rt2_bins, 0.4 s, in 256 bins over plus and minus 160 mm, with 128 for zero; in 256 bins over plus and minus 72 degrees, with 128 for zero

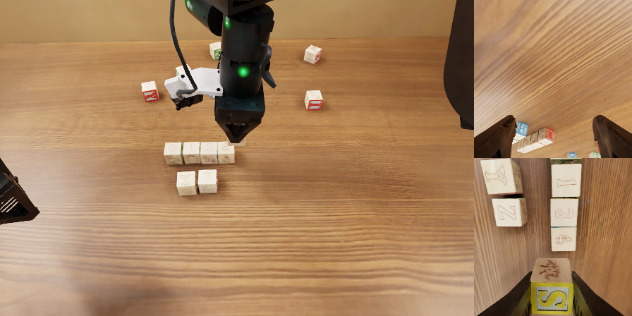R 346 7 88, -1 9 -100, 100 0 -1, 29. L 215 292 110, 16 -19 -97, 70 71 -2, 62. Camera 10 9 442, 62 -1 -79, -2 -100 -1

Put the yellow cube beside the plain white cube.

0 90 199 126 128 128 132 206 128 128 128 128 128 128 81
